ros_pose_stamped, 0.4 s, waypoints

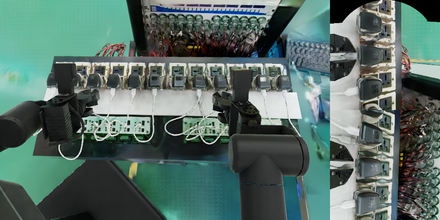R 568 -59 61, 43 51 -74, 76 -65 0, 15. L 262 249 49, 45 46 -77, 72 -69 1, 15. Camera 229 -148 724, 24 26 -94, 73 -68 0
right_pose: {position: {x: 0.5678, y: -0.0588, z: 0.0608}, orientation: {x: -0.847, y: -0.392, z: -0.326, w: 0.150}}
right_gripper: {position: 0.0146}
left_pose: {position: {x: 0.2618, y: 0.2488, z: 0.0485}, orientation: {x: -0.864, y: -0.371, z: -0.314, w: 0.131}}
left_gripper: {position: 0.0145}

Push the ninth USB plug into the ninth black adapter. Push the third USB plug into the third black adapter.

right_pose: {position: {x: 0.5707, y: -0.0552, z: 0.0606}, orientation: {x: -0.847, y: -0.392, z: -0.326, w: 0.151}}
right_gripper: {position: 0.0000}
left_pose: {position: {x: 0.2631, y: 0.2500, z: 0.0477}, orientation: {x: -0.865, y: -0.371, z: -0.312, w: 0.131}}
left_gripper: {position: 0.0000}
